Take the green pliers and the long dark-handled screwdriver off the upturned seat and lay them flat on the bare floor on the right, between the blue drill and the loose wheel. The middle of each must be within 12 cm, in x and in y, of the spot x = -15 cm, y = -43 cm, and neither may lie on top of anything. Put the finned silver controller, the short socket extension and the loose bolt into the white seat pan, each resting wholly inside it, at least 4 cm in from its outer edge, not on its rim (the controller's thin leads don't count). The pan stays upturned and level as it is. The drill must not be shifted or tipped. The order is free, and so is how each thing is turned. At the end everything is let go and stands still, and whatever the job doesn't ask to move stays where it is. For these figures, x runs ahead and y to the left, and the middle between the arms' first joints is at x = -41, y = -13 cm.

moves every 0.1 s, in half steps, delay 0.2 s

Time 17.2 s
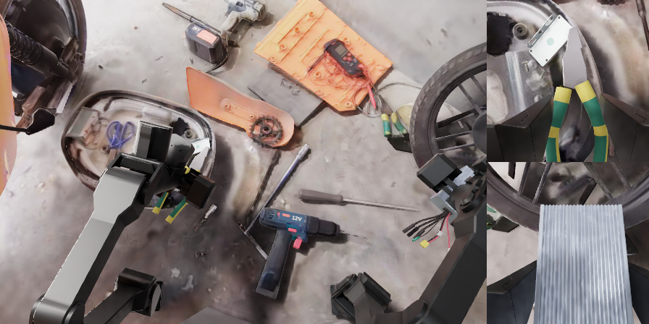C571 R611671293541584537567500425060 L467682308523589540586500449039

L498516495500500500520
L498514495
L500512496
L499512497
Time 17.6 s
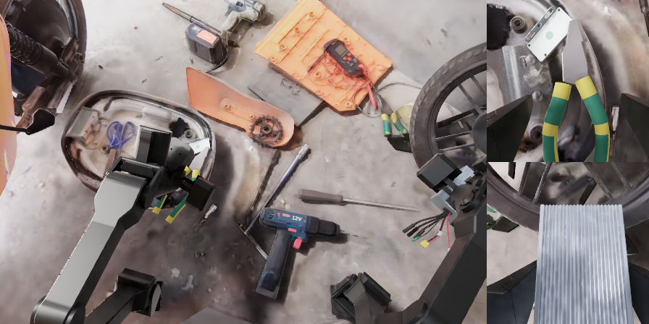C571 R611671293541584537567500425060 L467684307524588540586500450074

L500512500
L500510500
L500510500
L498510499
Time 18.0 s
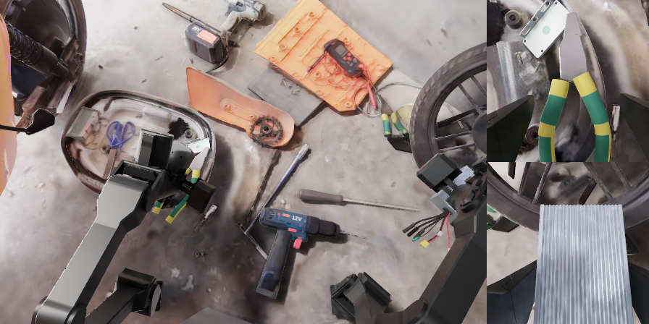C571 R611671293541584537567500425060 L467687307524588540586500449073

L500506500
L500506500
L500508500
L500510500
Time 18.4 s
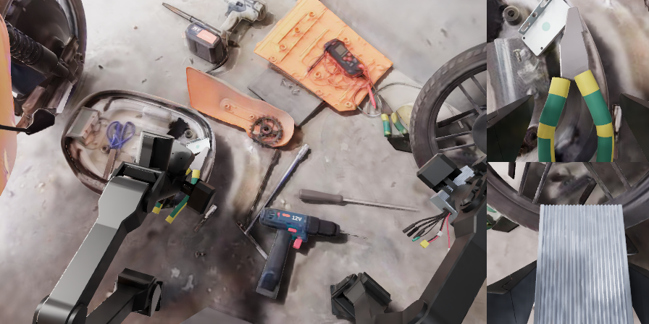C571 R611671293541584537567500425060 L467688307524588540586500450073

L500510500
L500510500
L500510500
L500510500
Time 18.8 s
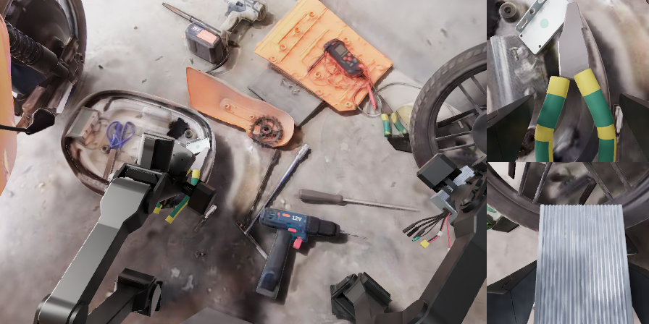C571 R611671293541584537567500425060 L467690307524588540586500449073

L500506500
hold
hold
hold
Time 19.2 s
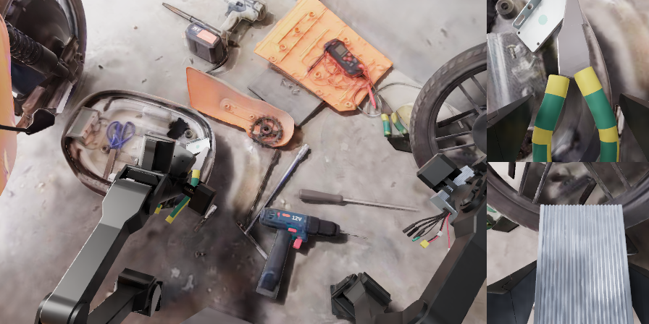C571 R611671293541584537567500425060 L467691306524588540586500449073

hold
L500500500500500500460
L500500500500500500460
L500500500500500500460
L500500500500500500460
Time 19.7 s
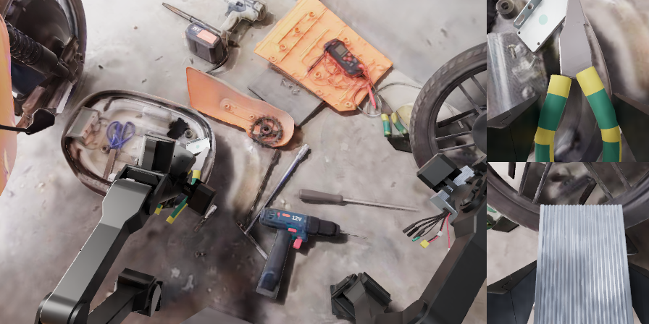C571 R611671293541584537567500425060 L467691307523588540586500450057

L500502500500500500460
L500500500500500500460
L500488500
L500476500
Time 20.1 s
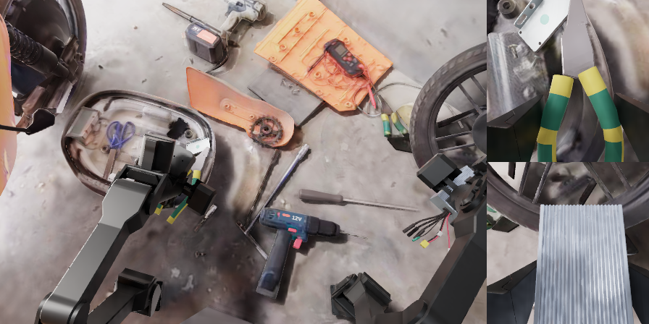C571 R611671293541584537567500425060 L466692307523588541586500450055

L500478500
L503478504503508499490
L503474508503514499490
L501478507502512501490
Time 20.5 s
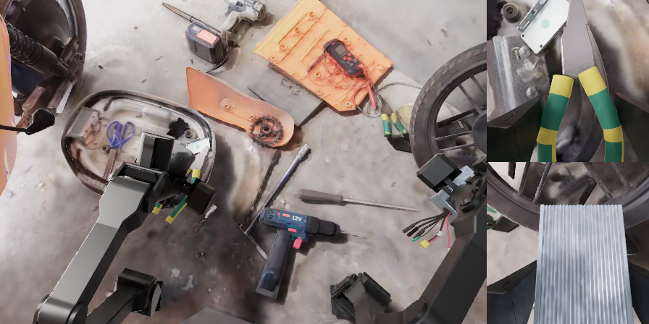C571 R611671293541584537567500425060 L467688306523589540586500449055

L502482510500518500490
L504480514500528500490
L503484511502522501490
L503494504502508501490
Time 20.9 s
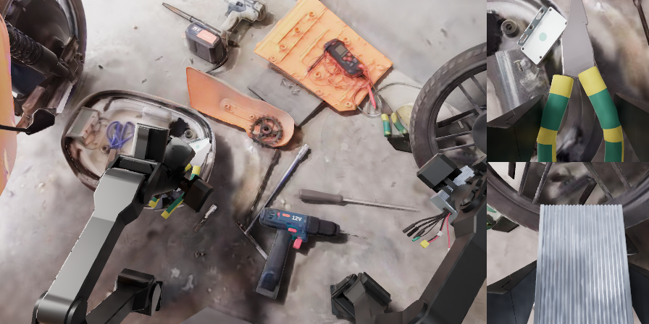C571 R611671293541584537567500425060 L467685308528589537580500440055

hold
hold
hold
hold
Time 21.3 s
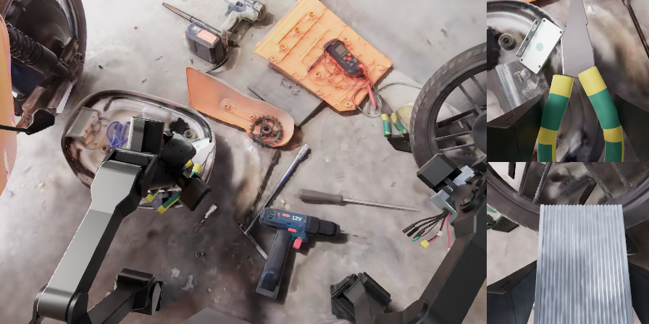C571 R611671293541584537567500425060 L467683309530588535575500434055

L504496505
L517492516500504500490
L536484530501510498490
L556482543501516498490
L578480554503522499490
L599484561503526499490
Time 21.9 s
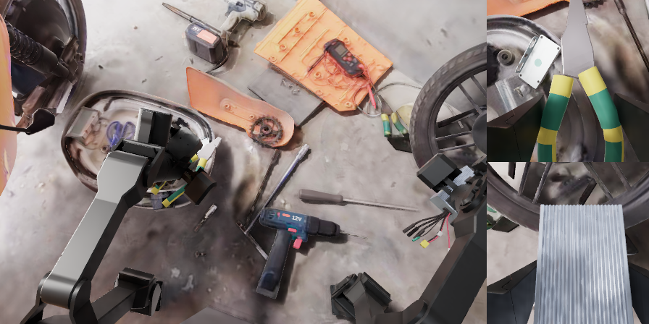C571 R611671293541584537567500425060 L472682313532588534572500431055

L620490561503528499490
L638500556503532499490
L656510548503534499490
L667522536501534498490
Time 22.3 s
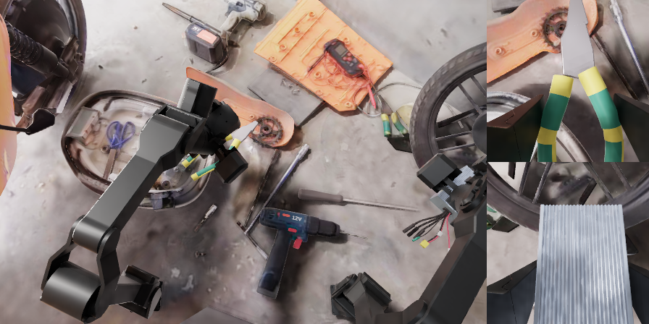C571 R611671293541584537567500425060 L493680325538588528558501419055

L674534517501534498490
L674546501501532498490
L669554483503532499490
L658560470503530499490
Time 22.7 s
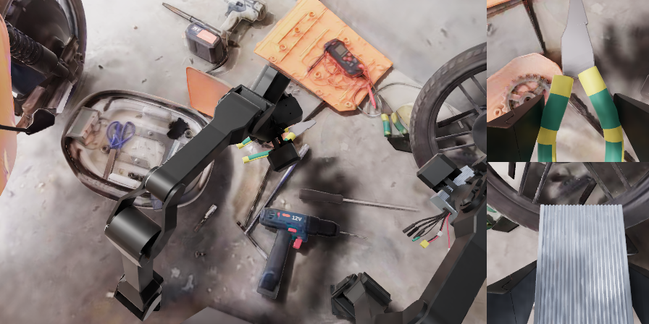C571 R611671293541584537567500425060 L526686331545588519538501407055

L640560461501526498490
L621556455501522498490
L597548458501518498490
L569536464501514498490
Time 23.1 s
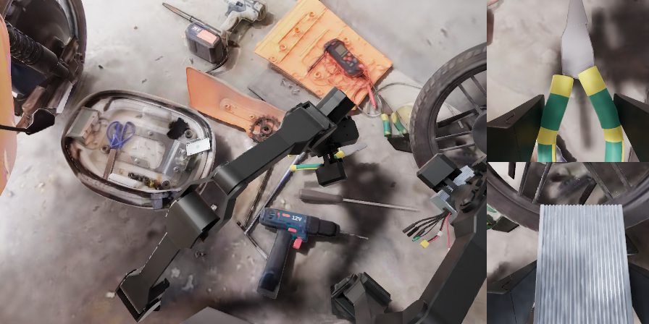C571 R611671293541584537567500425060 L557699324548587510518501402055

L538520479500508500490
L514504494
L504496502
hold
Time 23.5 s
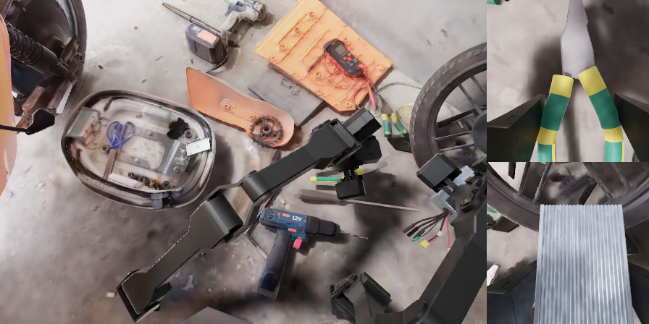C571 R611671293541584537567500425060 L569706318549587506509501400055

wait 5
L503504499
L504510500
L504512502499500502490
L504514502
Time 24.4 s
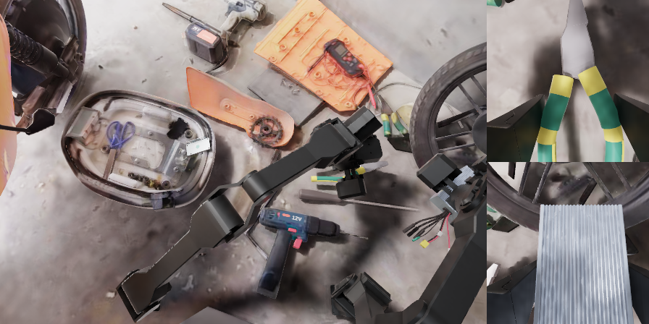C571 R611671293541584537567500425060 L569706319549587506510501400055

L504510502498500504490
L502508501
L502508501
L502508501
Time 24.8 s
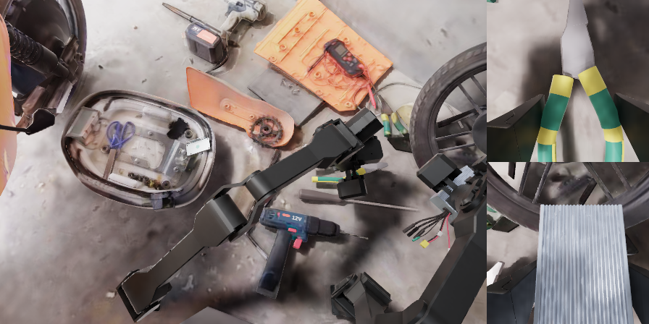C571 R611671293541584537567500425060 L570708319547588505509501400055

L500510500
L499510502
L499510502
L499508502
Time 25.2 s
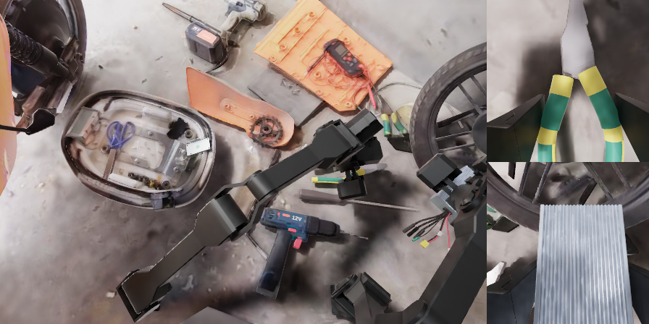C571 R611671293541584537567500425060 L570710319547588505509500400055

L499512502
L499514502
L499510502
L499506502
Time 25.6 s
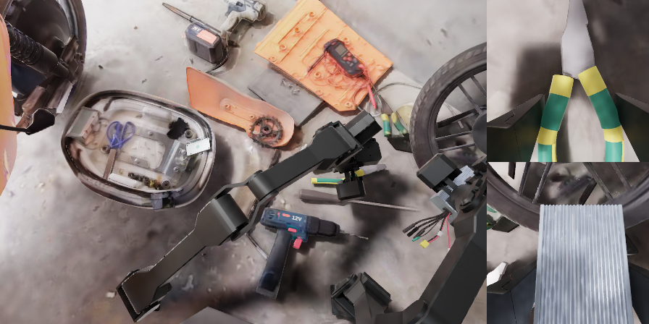C571 R611671293541584537567500425060 L570712319547588505509500400055

hold
hold
hold
hold
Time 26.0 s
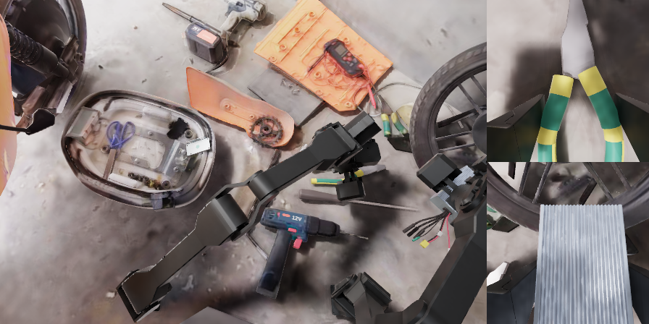C571 R611671293541584537567500425060 L570713319547588505509500400055

hold
L500500500499500502519
L499498502500500500519
L500494500500500500518
L498496499
L498488499
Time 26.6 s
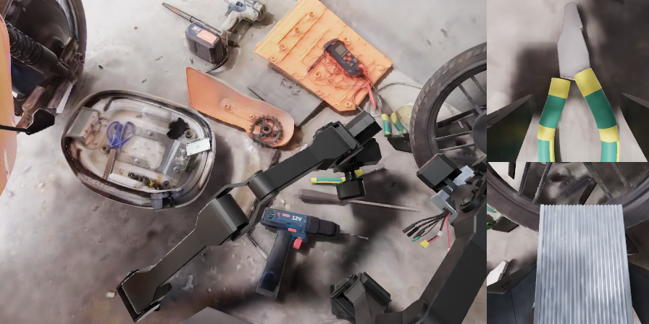C571 R611671293541584537567500425060 L571712319547588505509501400073

L498482499
L497474496502494496500
L494472495506490492500
L493482496505490494500
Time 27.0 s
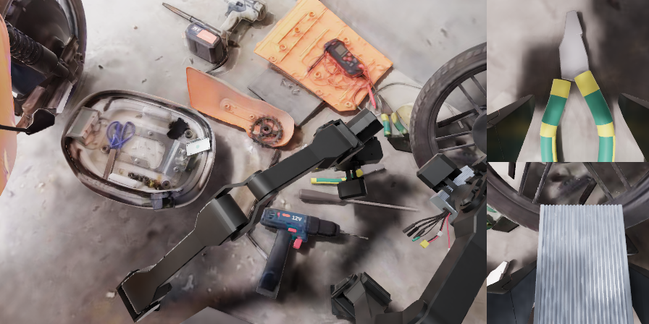C571 R611671293541584537567500425060 L570710319547588505509500400071

L493486492507484490500
L488484489509476482500
L492492494507482488500
L497498496502496496500
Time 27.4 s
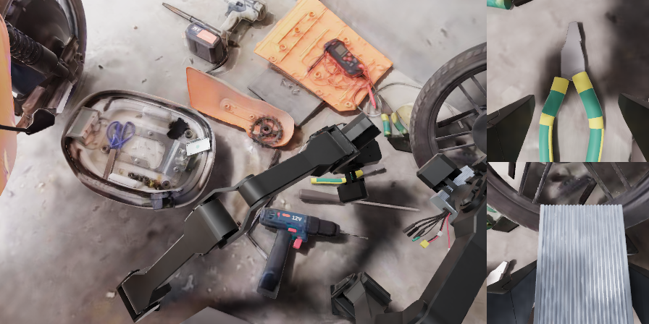C571 R611671293541584537567500425060 L569705318551585512516504401071

hold
hold
L496498498499498502500
L480492494498494504500
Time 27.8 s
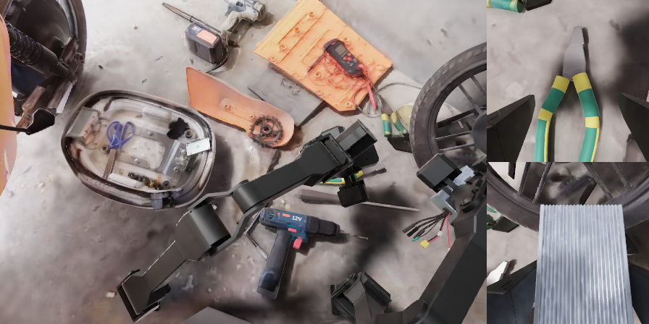C571 R611671293541584537567500425060 L568703317555581519524506403071

L457484487496486507500
L434476479494480508500
L413474472492476511500
L394472465493472514500
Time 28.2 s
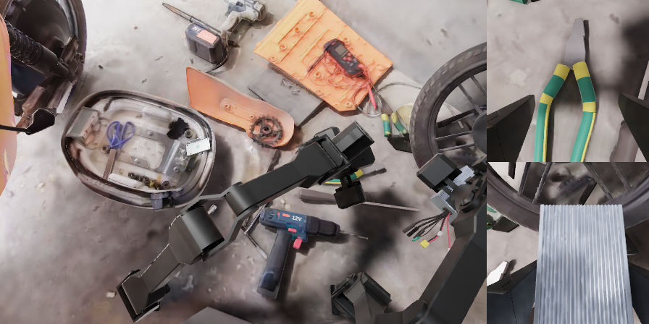C571 R611671293541584537567500425060 L563701315551583521530506405071

L377474455493468514500
L362480448493464514500
L351488444494462515500
L344496440496462516500
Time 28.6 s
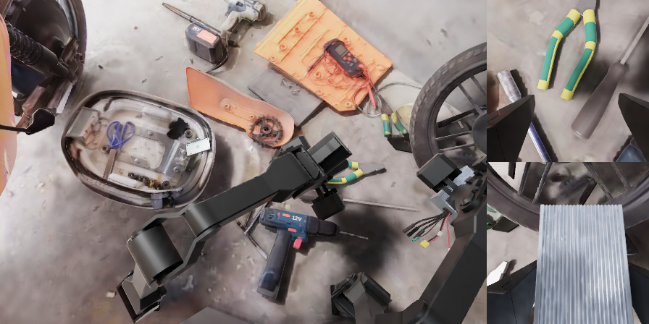C571 R611671293541584537567500425060 L541694307539588526548505412071

L341508437496462516500
L343518438499462515500
L349526439501464514500
L361532443501468514500
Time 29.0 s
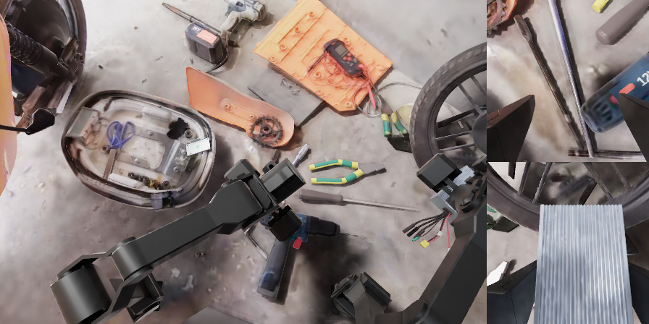C571 R611671293541584537567500425060 L510693295522592532568509428071

L376536448501472512500
L394536458502474510500
L414534466503480508500
L436528475503486506500
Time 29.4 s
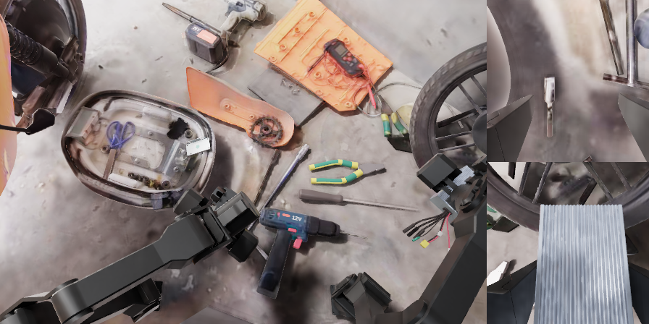C571 R611671293541584537567500425060 L484699284507593537581516444071

L465516486503492504500
L485506494
hold
hold
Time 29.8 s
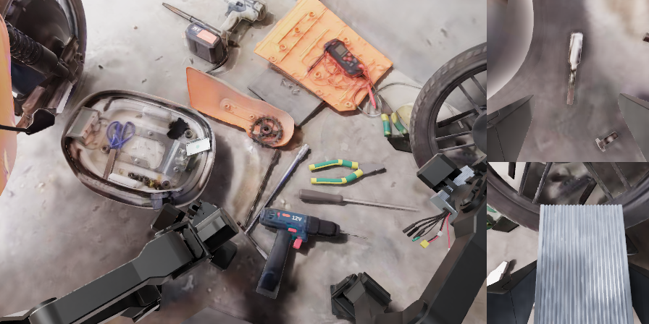C571 R611671293541584537567500425060 L473704279500592539585520452071

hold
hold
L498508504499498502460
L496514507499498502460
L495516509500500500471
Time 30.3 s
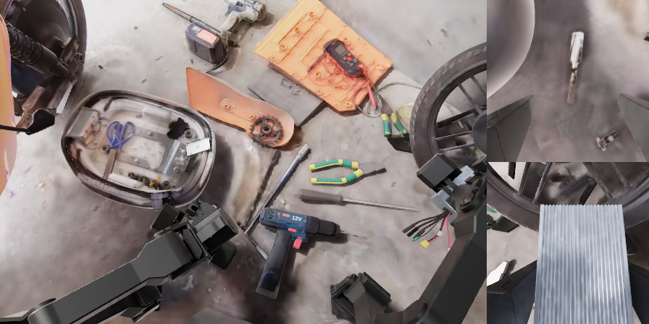C571 R611671293541584537567500425060 L473704279500592539586520453064

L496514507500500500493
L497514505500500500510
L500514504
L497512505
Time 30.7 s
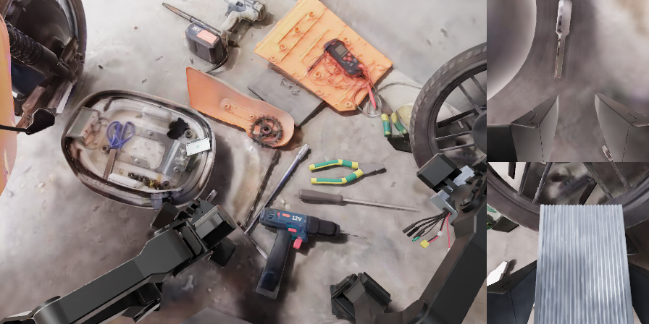C571 R611671293541584537567500425060 L472707281499592539586521453030

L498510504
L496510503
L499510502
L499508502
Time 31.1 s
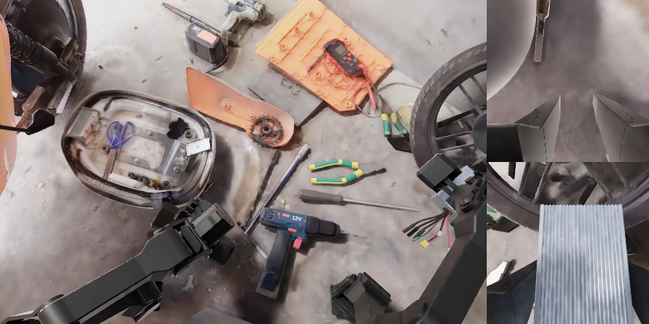C571 R611671293541584537567500425060 L471709282499592539586520454028

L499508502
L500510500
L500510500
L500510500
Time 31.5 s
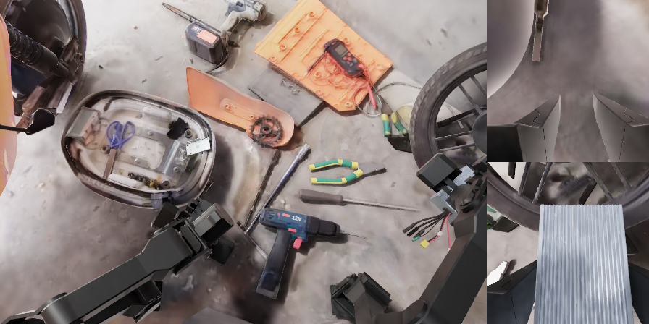C571 R611671293541584537567500425060 L471710282499592539586520454028

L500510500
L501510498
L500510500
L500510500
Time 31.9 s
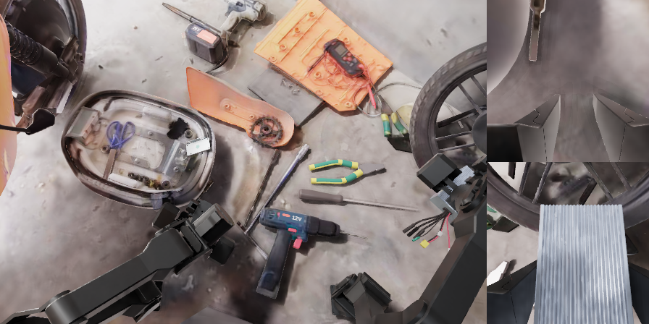C571 R611671293541584537567500425060 L471712282499592539586520454028

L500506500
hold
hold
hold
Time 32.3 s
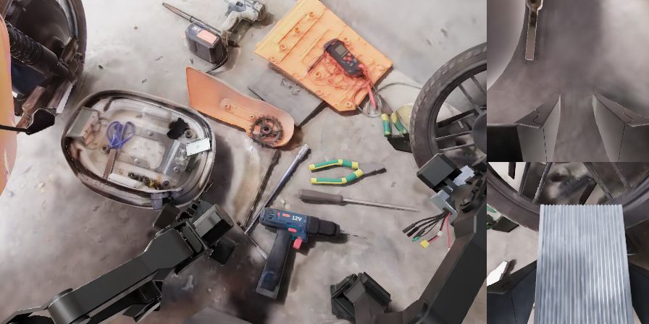C571 R611671293541584537567500425060 L471713282500592539586520453028

L500500500500486496500
L503498504503472490500
L503496506505462487500
L503494506505462487500
L503496508505464487500
L502498510505466487500
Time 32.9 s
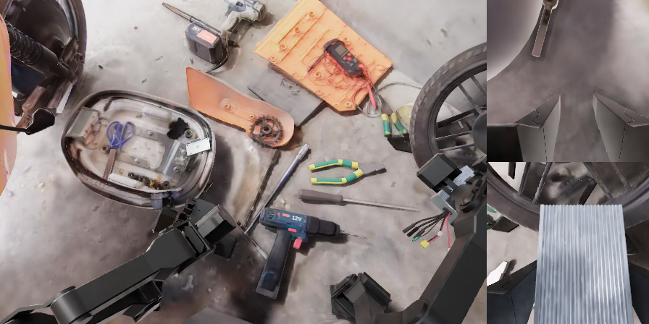C571 R611671293541584537567500425060 L471713283498591541594515471028

L501498512505464487500
L498500512505464487500
L497500514505466487500
L497500514504470488500
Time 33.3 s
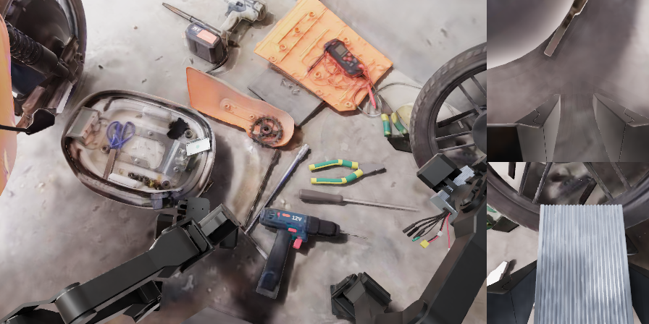C571 R611671293541584537567500425060 L472713285495590543600507496028

L498500508502478492500
L500500509502480492500
L500502509504480493500
L497502510504480493500
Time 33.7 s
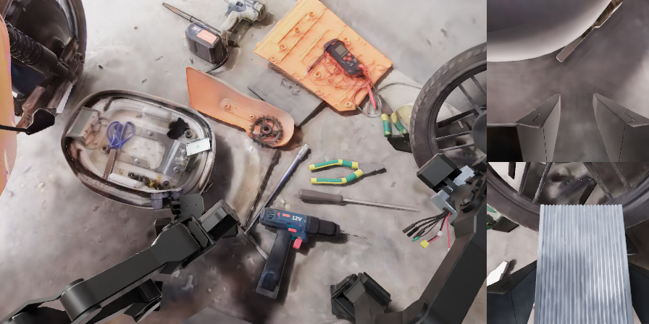C571 R611671293541584537567500425060 L471713287493589544599500515028

L498500508503484495500
L499500506501484494500
L500500509501482494500
L498502508502480492500
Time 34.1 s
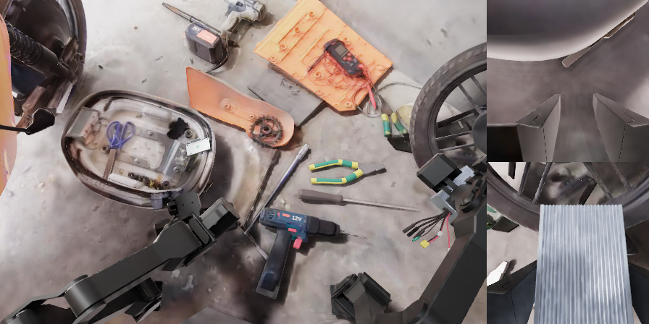C571 R611671293541584537567500425060 L471713289491589545596495527028

L498502508503484495500
L498502508503484495500
L498500508502480492500
L498500508502480492500
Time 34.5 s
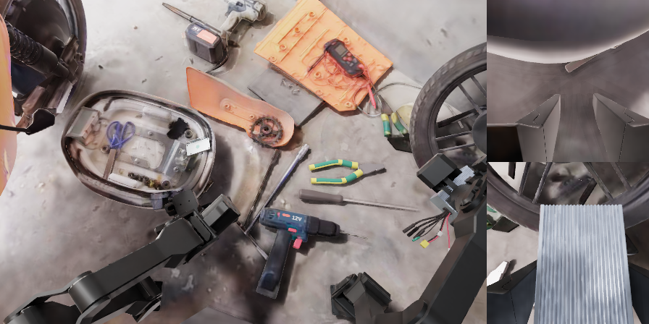C571 R611671293541584537567500425060 L470713290490588546592491539028

L500500509503484495500
L500500504501492498500
hold
hold
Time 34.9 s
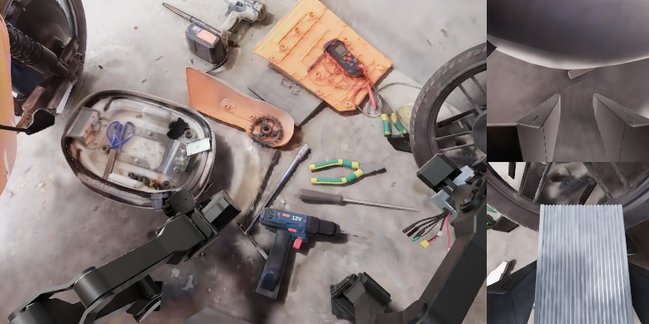C571 R611671293541584537567500425060 L470713292488588546586486549028

hold
L496502512
L492504520
L491502522502500501500
L500500500
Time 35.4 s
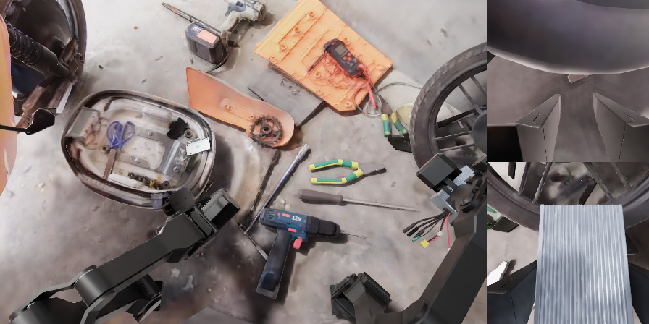C571 R611671293541584537567500425060 L469713292487588546585486550028

L500500500500500500500
L503500499
L516498499
L511500497
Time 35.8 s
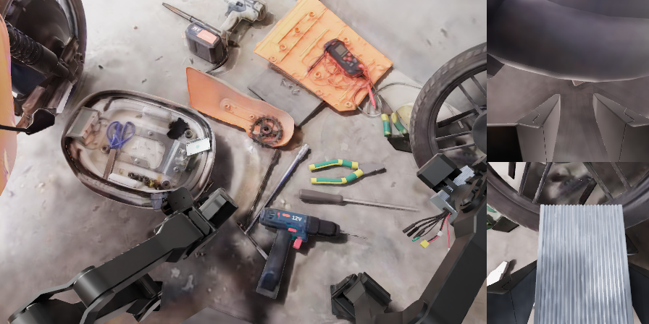C571 R611671293541584537567500425060 L468713292486588545586488550028

L505500496
hold
hold
hold
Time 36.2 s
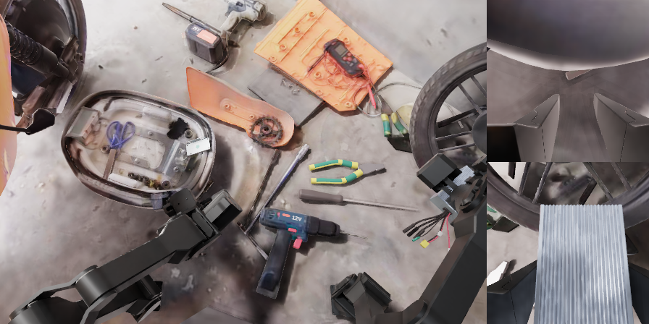C571 R611671293541584537567500425060 L470713292488588546586486549029

L500498500
L500494500
L494496511
L492498520501498498500
L490500524
L492500520503500499500
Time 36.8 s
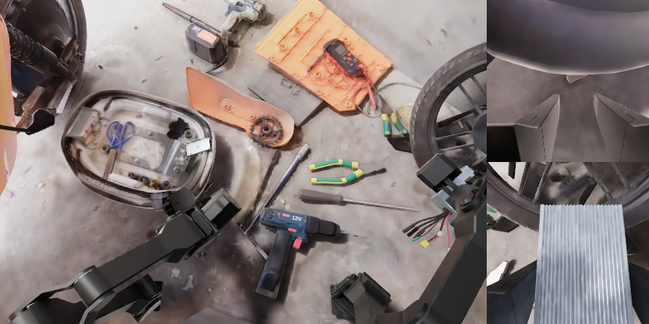C571 R611671293541584537567500425060 L469713293487588546586487550029

L493500512
L496500507
L503500506
L508500506
